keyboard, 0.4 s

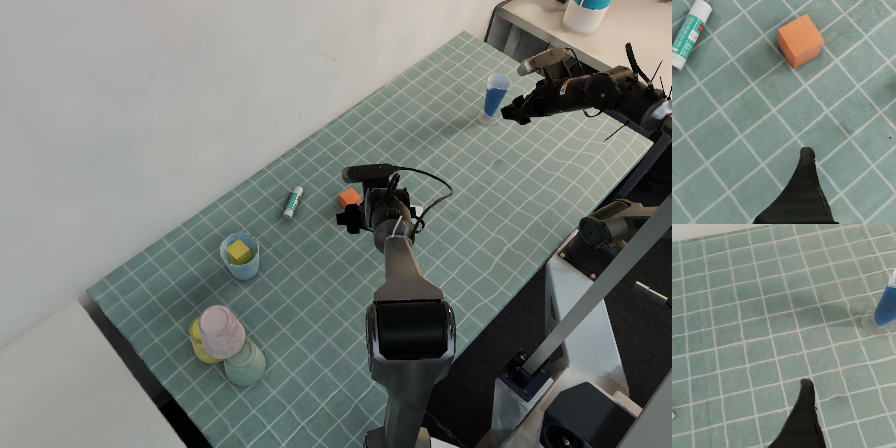R 375 772 779, -35 76 55, 85 0 53, 60. L 75 859 562, -2 88 47, 99 -3 10, 56. Camera 985, 0 84 54, 100 0 0

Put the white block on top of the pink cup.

L> d42 f18 w13 i2 e7 j1
